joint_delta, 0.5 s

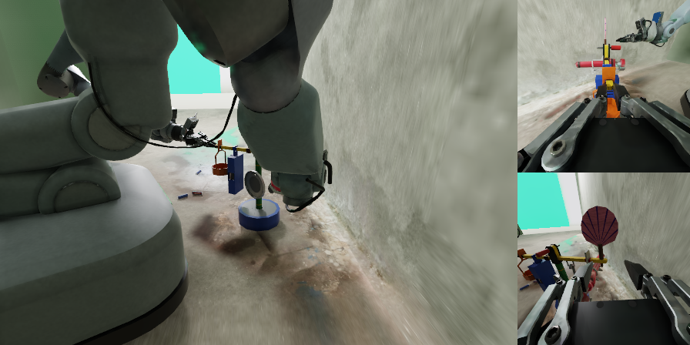R joints -58 21 -27 99 48 35 -6, 422 -174 326, 71 69 -15, 70 -71 2, 59. L joints 100 -52 -37 -93 -30 -26 57, 286 196 277, 52 -84 -17, -85 -53 1, 12. Camera -104 -749 558, 49 79 -36, 85 -52 0

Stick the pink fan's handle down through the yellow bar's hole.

R531455541378638533165501 L456542505510490539539488
